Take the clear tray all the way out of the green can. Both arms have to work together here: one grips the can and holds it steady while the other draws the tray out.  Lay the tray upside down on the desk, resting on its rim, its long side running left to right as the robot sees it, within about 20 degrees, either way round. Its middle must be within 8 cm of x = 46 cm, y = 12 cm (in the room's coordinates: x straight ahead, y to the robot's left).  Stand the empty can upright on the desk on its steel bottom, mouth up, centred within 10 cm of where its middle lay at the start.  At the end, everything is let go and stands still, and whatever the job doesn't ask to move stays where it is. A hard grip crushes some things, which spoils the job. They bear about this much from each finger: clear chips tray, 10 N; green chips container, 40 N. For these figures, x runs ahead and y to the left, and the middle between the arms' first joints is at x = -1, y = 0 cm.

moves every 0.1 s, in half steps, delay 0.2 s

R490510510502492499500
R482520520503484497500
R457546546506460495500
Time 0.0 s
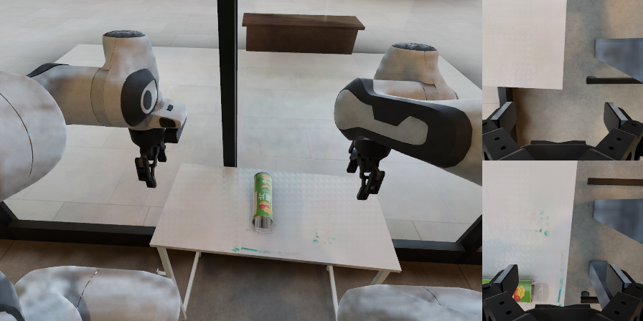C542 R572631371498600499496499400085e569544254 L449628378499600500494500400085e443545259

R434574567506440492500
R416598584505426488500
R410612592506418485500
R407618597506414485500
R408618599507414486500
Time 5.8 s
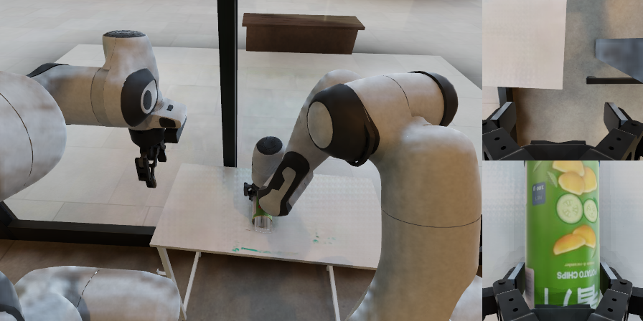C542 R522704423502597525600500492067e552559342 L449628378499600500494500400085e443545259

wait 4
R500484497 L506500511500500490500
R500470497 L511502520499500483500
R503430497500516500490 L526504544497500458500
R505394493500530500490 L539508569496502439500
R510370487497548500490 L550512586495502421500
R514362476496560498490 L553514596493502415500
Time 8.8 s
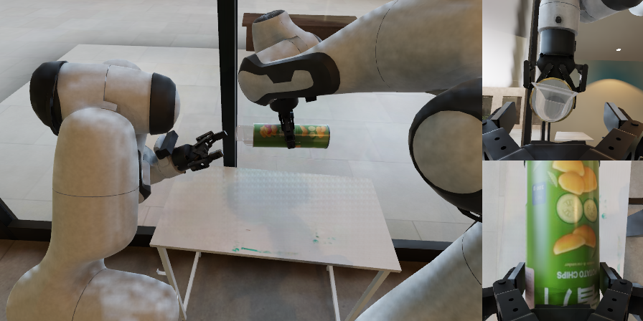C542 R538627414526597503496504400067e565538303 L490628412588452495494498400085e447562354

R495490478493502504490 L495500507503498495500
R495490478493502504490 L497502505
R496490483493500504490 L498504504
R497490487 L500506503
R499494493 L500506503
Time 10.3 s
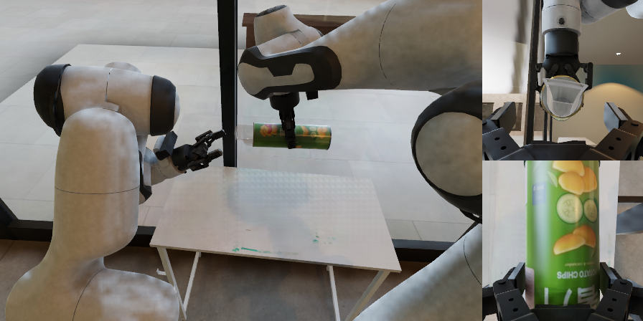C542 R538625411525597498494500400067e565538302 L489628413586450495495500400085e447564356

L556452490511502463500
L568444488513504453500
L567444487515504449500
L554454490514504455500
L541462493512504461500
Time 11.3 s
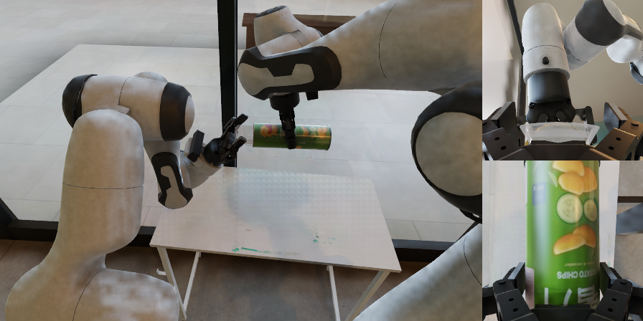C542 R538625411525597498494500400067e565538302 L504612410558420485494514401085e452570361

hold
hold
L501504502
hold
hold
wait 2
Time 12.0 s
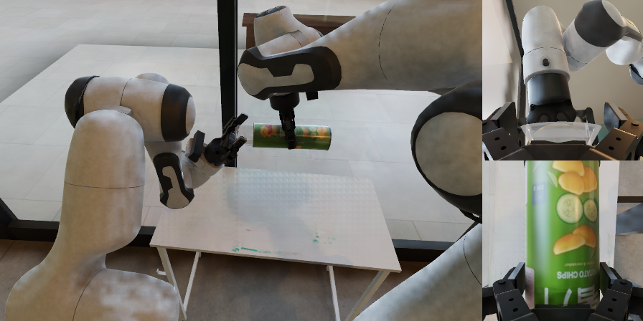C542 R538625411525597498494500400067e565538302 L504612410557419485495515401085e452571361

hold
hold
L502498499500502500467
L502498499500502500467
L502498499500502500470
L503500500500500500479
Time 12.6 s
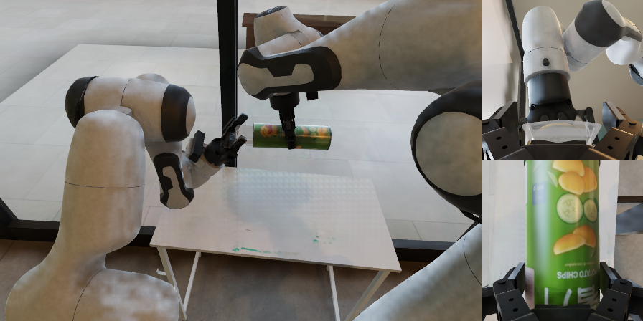C542 R538625411525597498494500400067e565538302 L504613410557419485495515401082e452571362

L502500499500500500488
hold
hold
hold
hold
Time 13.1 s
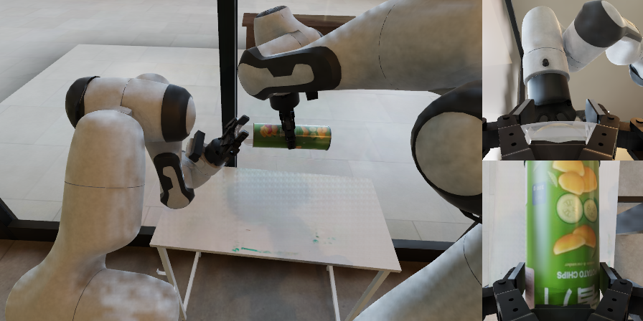C542 R538625411525597498494500400067e565538302 L504612410556419484495515401052e452571362

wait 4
L493500501
L484500500
L458500503
L433500503
L403500505
L383502506
L373502506
L372500504
L376500503500506503500
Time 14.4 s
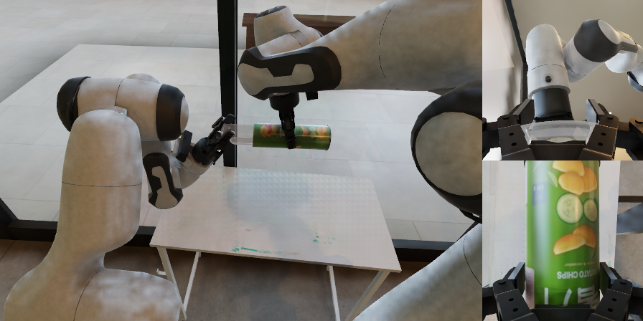C542 R537625411524597499494500400067e565538302 L492612411556418485497516401052e448571362

L379500504500506503500
L390502505500506503500
L399502503500506503500
L423504501500506503500
L443504500500506503500
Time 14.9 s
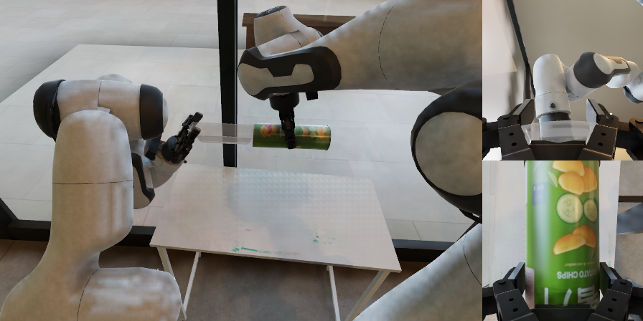C542 R537625411524597499494500400067e565538303 L470612412556419486497515401052e439573363

L467504498500508503500
L482502497501508502500
L489502496501506502500
L492502496500506503500
L492502496498506501500
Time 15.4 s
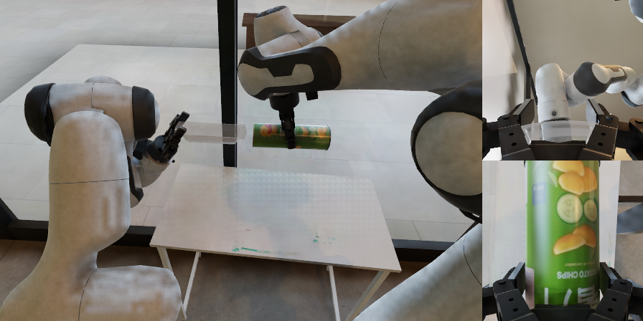C542 R537625411524597499494500400067e565538303 L462612413556419485497516401052e434574363

L492500496
L492500496
L493500498
L493500498
L494500499
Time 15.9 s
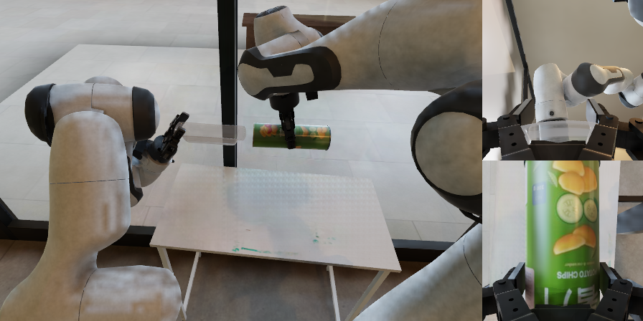C542 R537625411524597499494500400067e565538303 L462612412556419484495515401052e434575363

hold
hold
hold
hold
R499498498501500502490 L504500502496500501500
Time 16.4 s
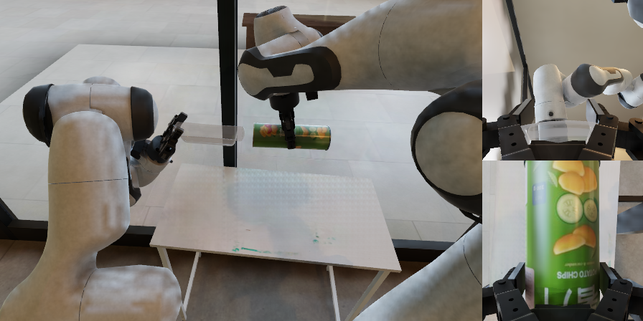C542 R537625411524597499494500400067e565538303 L461612412557419484494515401052e434575363

R499498498501500504490 L503498503490500500500
R499500498501500514490 L504500507473498502500
R497500500501500523490 L505500512458496503500
R499498498502500534490 L505504519436494504500
R502496499504496543490 L505504519421494505500
R503498497506494555490 L507508518410492507500
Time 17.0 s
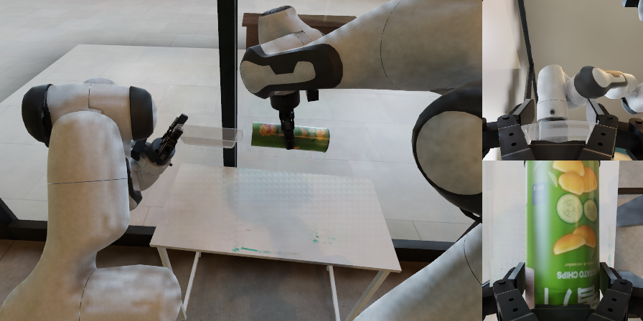C542 R536626411518598498492499400067e566538302 L461614414557418492491504400052e433573362

R505502496507494562490 L507514512403492508500
R503510495508494566490 L506524508400492507500
R503518495510494569490 L507534502400492507500
R500528497510496569490 L507548499399492506500
R497534497510496569490 L507560496400492504500
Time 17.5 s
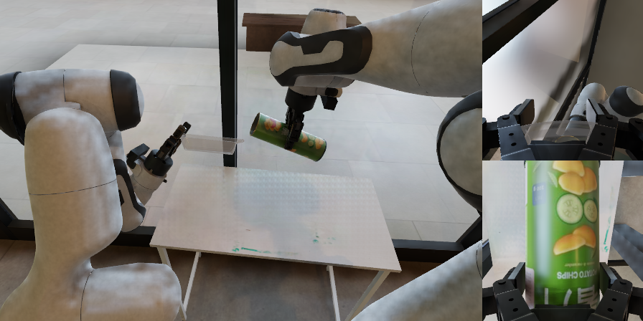C542 R535627412482598499491497400067e570537298 L461621419561428534493452413052e432562353

R494542502512496568490 L505574493400492504500
R492548506513496569490 L504584489403492505500
R489556515513496569490 L504592486403492505500
R485564520512496568490 L504598483404492503500
R482568522511494566490 L508600481404494503500
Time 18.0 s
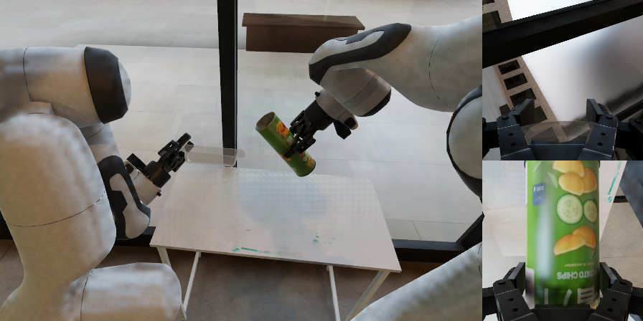C542 R533634411439579502492496400067e573538300 L462637422563465569497410457052e435548336

R480568526511494566490 L509604480404494503500
R481568531511494561490 L508604478404494503500
R484566534510496556490 L505606478406492505500
R485566538511496548490 L505608478406494505500
R483564540512496540490 L505610478407496507500
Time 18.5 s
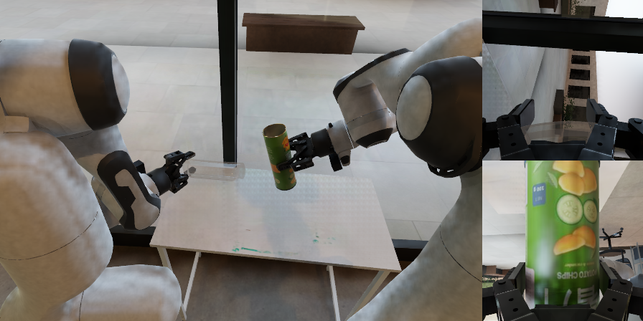C542 R528647412412547505492496400067e570542316 L463658421563514576501401517052e440542324

R482566541511494530490 L502612477405496508500
R478566539511494522490 L501616479405496508500
R476566537510494515490 L499620480404496509500
R478564536509494511490 L496622480402496510500
R481562534508496509490 L492616481406494515500
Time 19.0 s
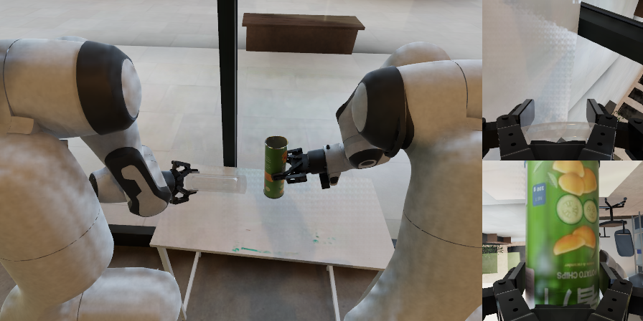C542 R525660416405529506492496400067e566551334 L465676417563556555504428569052e443543326

R483560532508496509490 L490606482410492520500
R486556530508496509490 L489594486422490528500
R488554526509496508490 L487584490433488535500
R491546523509498508490 L482572494449488539500
R494542521509498508490 L481562495463488540500
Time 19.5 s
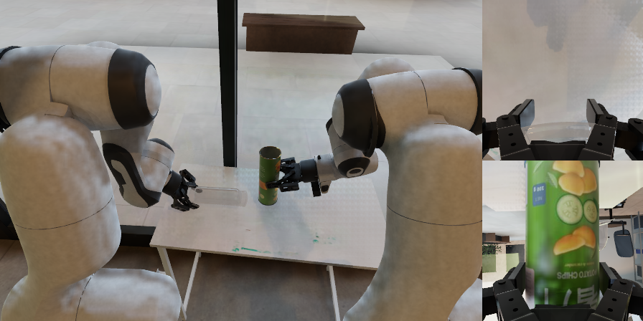C542 R522672419404529505493495400067e564559344 L465693413557581514509478597052e446549338

R497534518509498508490 L479550499479490541500
R498530517509498508490 L477538501489490540500
R497524515508498509490 L478530502497492541500
R497518515508498509490 L478524502502494540500
R496512514509498511490 L479520499503496539500
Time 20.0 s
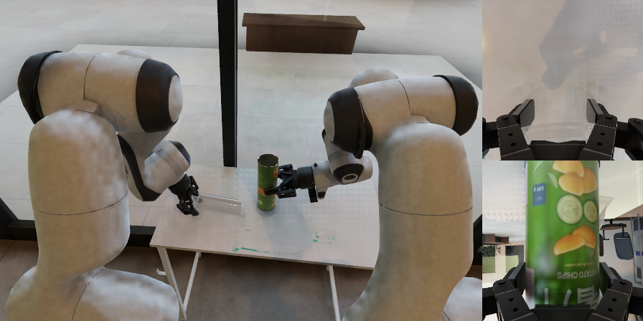C542 R522681420404529505493496400067e563564349 L464703412537593497507500600052e452553344

R496508514510498510490 L476518496503496539500
R496504514510498510490 L475514492503496539500
R496502514509498508490 L475512492505496537500
R496500514508498509490 L478510492507496533500
R496500514508498509490 L479508494506496529500
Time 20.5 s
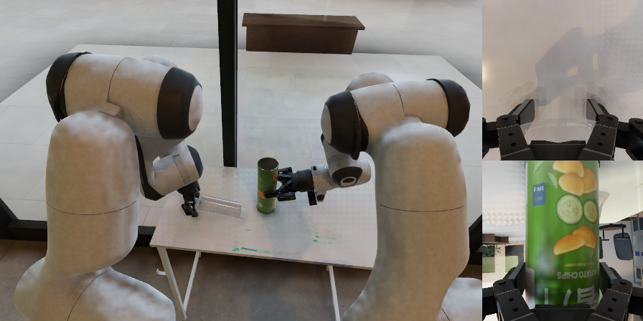C542 R522684420404529505494496400067e563567351 L463706413518598497507502600052e459555345

R496500514508498509490 L479506494505496522500
R497500513508498509490 L481502495504496517500
R496500511509498508490 L481500495505496512500
R496500511508498506490 L482500497505496509500
R496500511508498506490 L483500496505496506500
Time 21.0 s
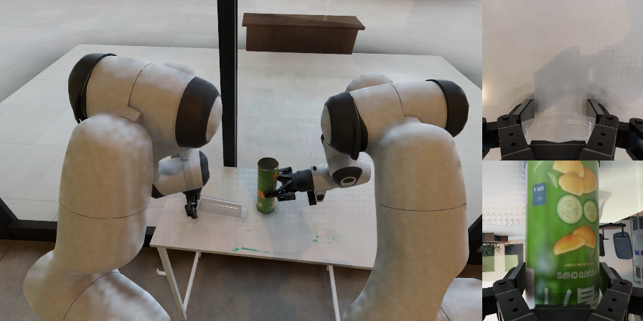C542 R522684420404528505494496400067e563567352 L462707413503600497507502600052e466556344

R498500510506500508490 L483500496505496506500
R498500507504500505490 L488500495504496505500
R500500503 L495498494
L499498496
hold
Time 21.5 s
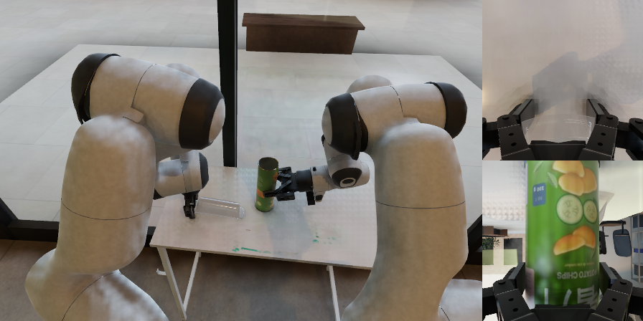C542 R521685422403525505494499400067e564569353 L460708413501600499506501600052e468556344

hold
hold
hold
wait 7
R500500500500500500519 L502498499500500500533
R500500500500500500519 L502498499500500500533
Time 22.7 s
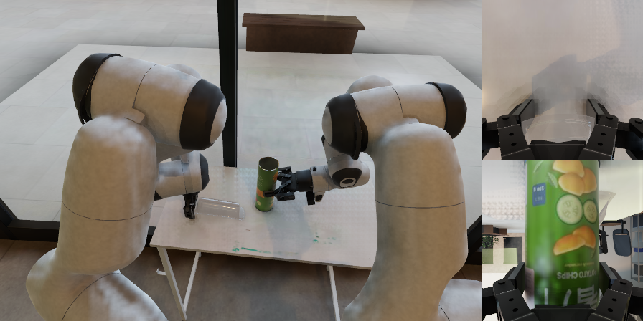C542 R521685422403525505495499400067e564569354 L460708412500600500505500600052e468556343

R500500500500500500519 L501498502500500500530
R500500500500500500512 L501498502500500500522
L501498502500500500513
L500498500500500500505
hold
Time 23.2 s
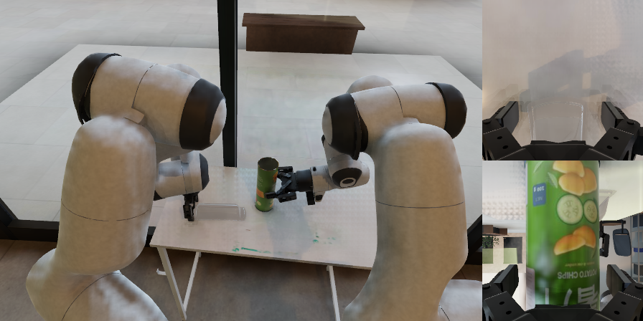C542 R521685422403525505495499400085e564569354 L460707412500600500505500600082e468556343

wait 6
R510496500 L500488500
R522492498 L500474500
R551482497 L502438499
R579470495 L502406499
R599452491 L502380496
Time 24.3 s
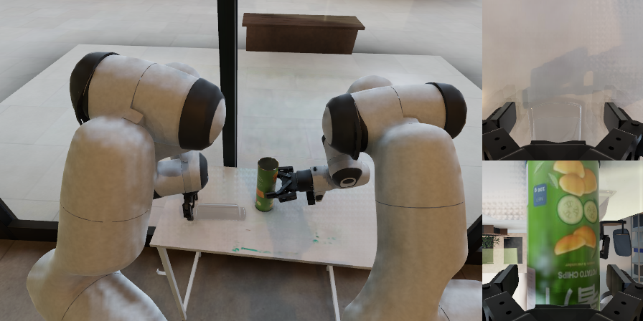C542 R522685422403525505494499400085e565569353 L459706413499600500505500600085e467554341

R609436488 L501364494
R601428487 L497370490
R587426486 L495380488
R560438485495496504500 L497410487
R537450485494496502500 L498436488
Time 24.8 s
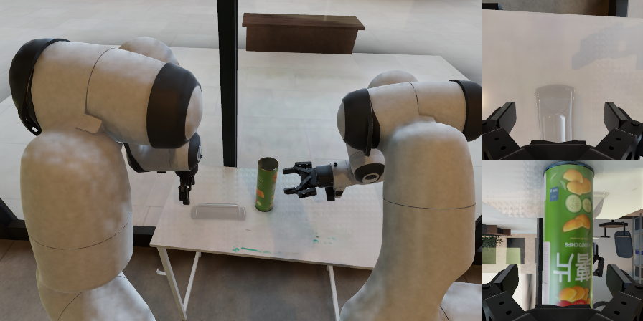C542 R537679422404526507493501400085e570567352 L458687414497600500505500600085e461546329

R519468485494496502500 L502466490
R507480484494496502500 L503486495
R503486482494496502500 L505498496
R503488482494496502500 L503500500
R503488482494496502500
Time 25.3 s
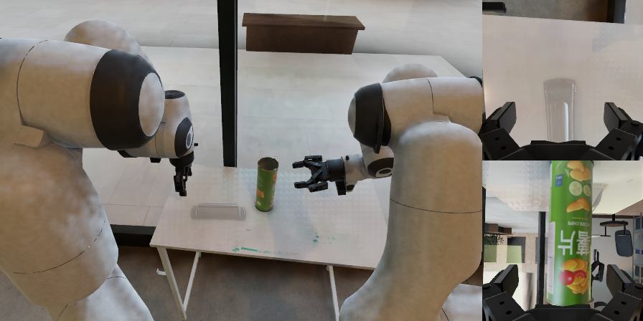C542 R545672423404526508493502400085e573563349 L457675412500600500505500600085e452541320

R503488482494496502500 L501498504
R504488486494498502500 L501498504
R505490491 L501498504
R506492495 L499498506
R504496499 L499498506
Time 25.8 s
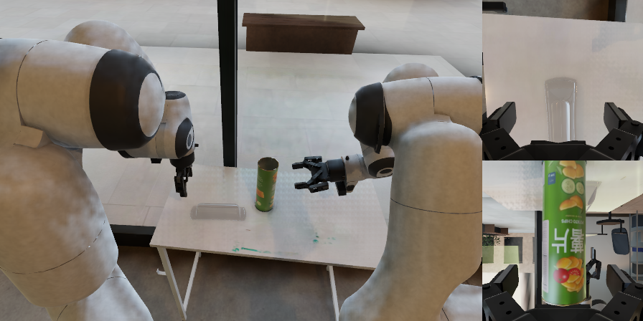C542 R545671421403525505495500400085e573563349 L458675412500600500505500600085e452541320

L498498504
hold
hold
hold
hold
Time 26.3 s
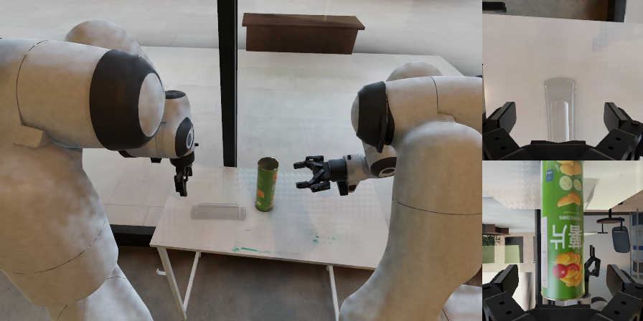C542 R546670420403525505494499400085e574562348 L457675412500600500505500600085e452541320

hold
hold
hold
hold
hold
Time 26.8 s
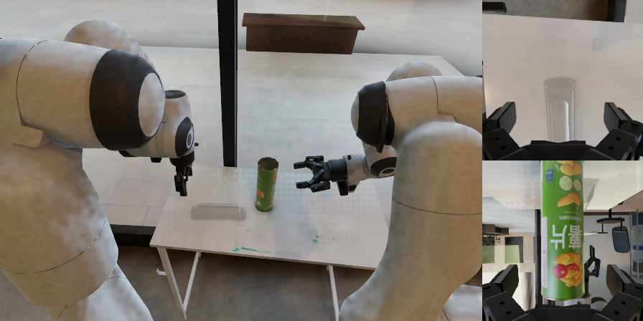C542 R546670420403525505494499400085e574562348 L458675412500600500505500600085e452541320

hold
hold
hold
hold
hold
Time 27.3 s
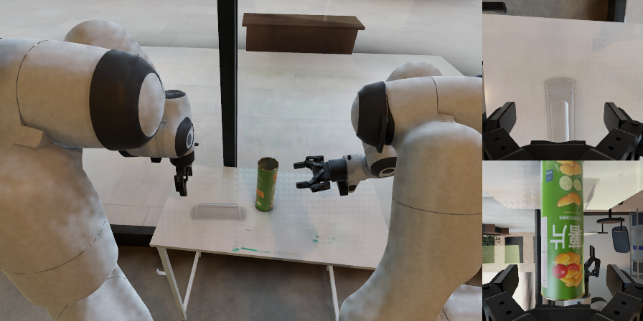C542 R546670420403525505494499400085e574562348 L457675412500600500505500600085e452541320

done
